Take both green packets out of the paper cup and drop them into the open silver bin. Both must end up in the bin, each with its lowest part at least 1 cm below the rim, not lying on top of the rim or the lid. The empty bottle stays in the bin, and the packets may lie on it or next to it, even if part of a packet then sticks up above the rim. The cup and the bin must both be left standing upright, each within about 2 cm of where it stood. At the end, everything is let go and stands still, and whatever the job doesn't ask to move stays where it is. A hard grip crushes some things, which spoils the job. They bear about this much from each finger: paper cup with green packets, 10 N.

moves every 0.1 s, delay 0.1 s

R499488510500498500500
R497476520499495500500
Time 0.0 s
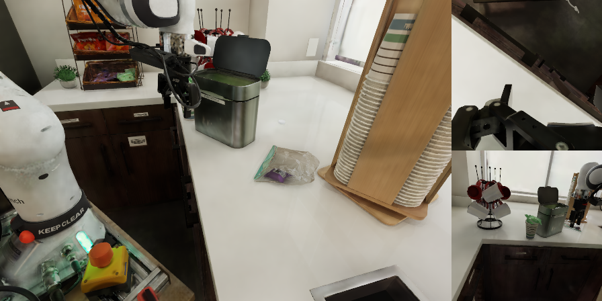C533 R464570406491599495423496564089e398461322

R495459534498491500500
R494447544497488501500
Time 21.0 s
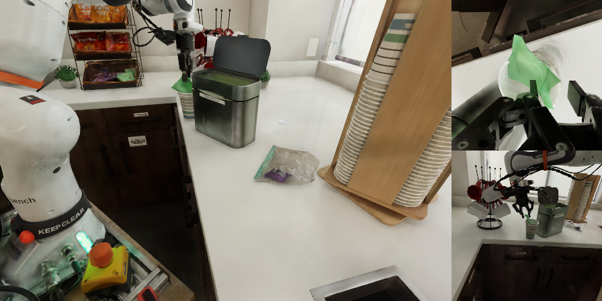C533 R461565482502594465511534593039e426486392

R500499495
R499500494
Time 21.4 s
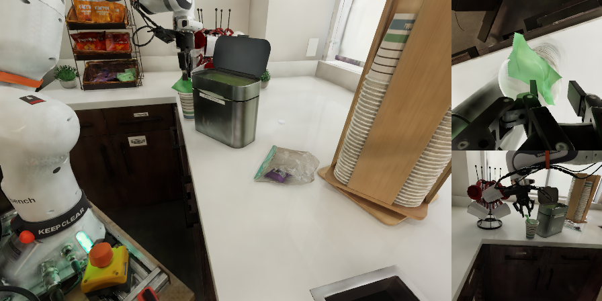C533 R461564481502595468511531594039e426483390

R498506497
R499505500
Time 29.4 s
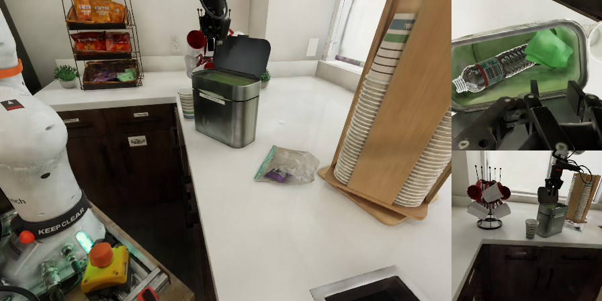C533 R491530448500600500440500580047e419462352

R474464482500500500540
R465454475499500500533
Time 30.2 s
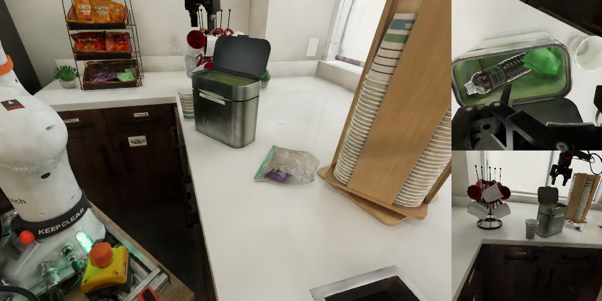C533 R483517442501600502439499579089e413460344

R497502500497502501500
hold
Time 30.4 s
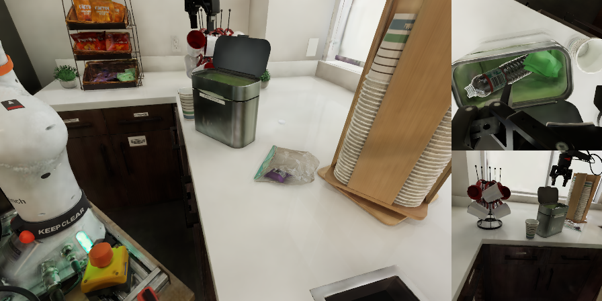C533 R482517442500600501440499580089e413460344

hold
R502497501
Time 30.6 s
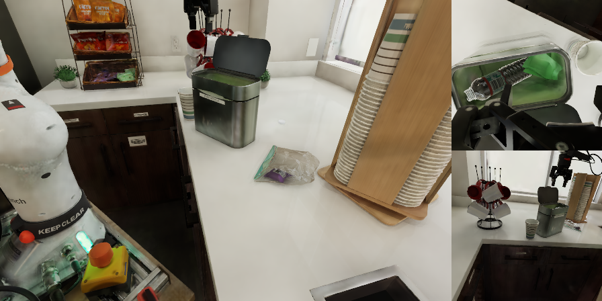C533 R481518442499600500440499580089e413460344

R504496501
R504497501
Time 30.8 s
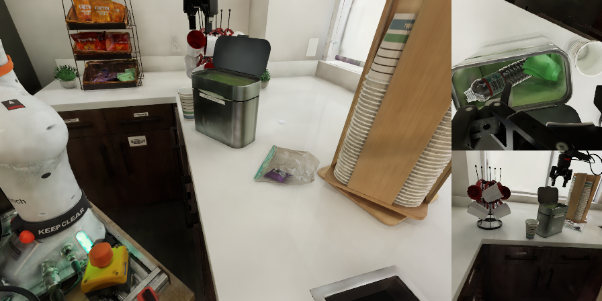C533 R481517442499600500440500580089e413460344

R503498500
R503500499
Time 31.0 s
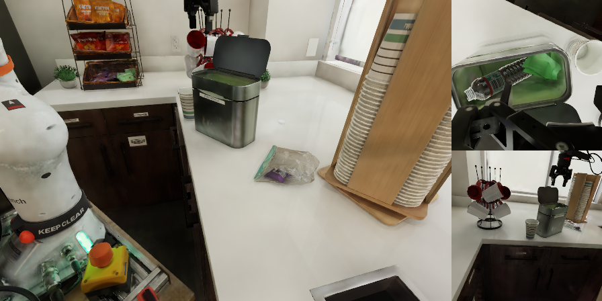C533 R481517442500600500440500580089e413461345

R502500499
hold
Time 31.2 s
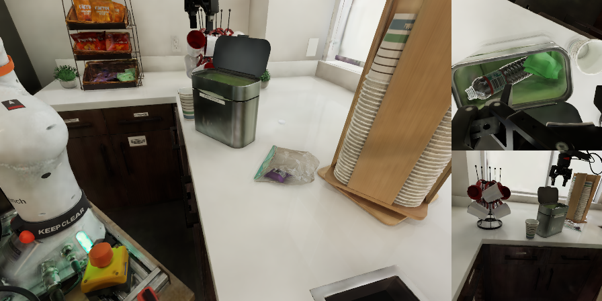C533 R482517442500600500440500580089e414461345

hold
hold
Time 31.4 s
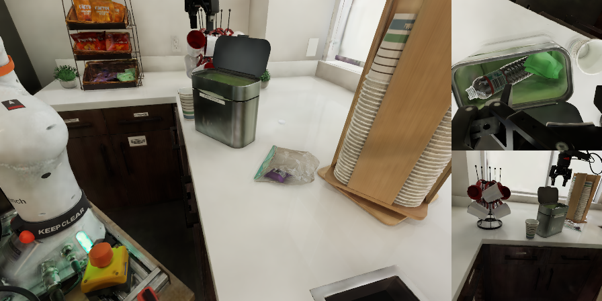C533 R482517442500600500440500580089e414461345

hold
hold
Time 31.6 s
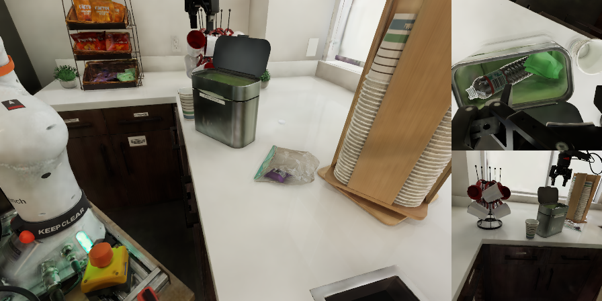C533 R482517442500600500440500580089e414461345

hold
hold
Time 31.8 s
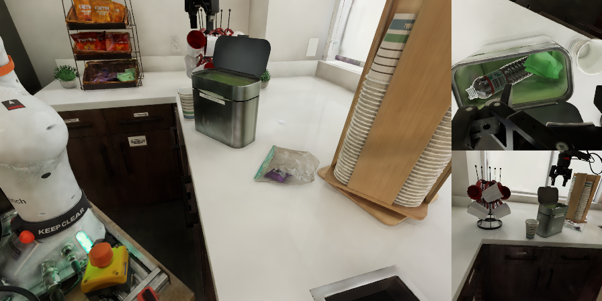C533 R482517442500600500440500580089e414461345

hold
hold
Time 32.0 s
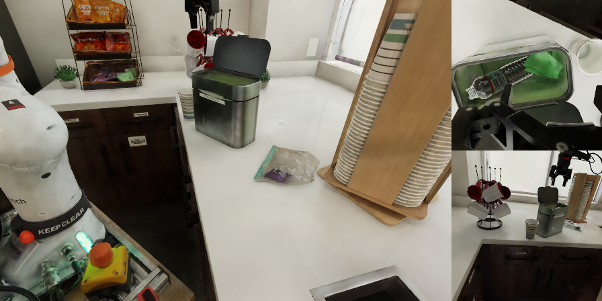C533 R482517442500600500440500580089e414461345

hold
hold
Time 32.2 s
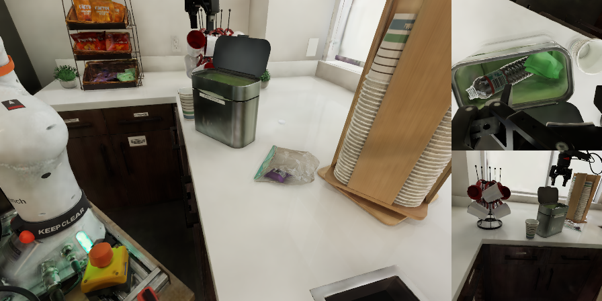C533 R482517442500600500440500580089e414461345

hold
hold
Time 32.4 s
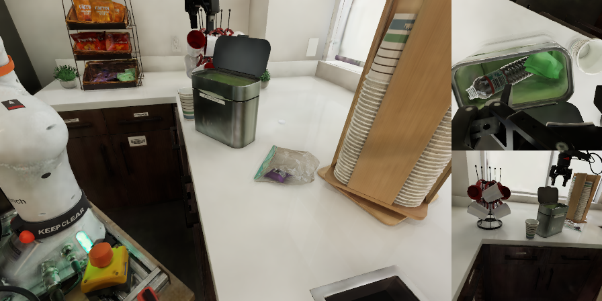C533 R482517442500600500440500580089e414461345

done
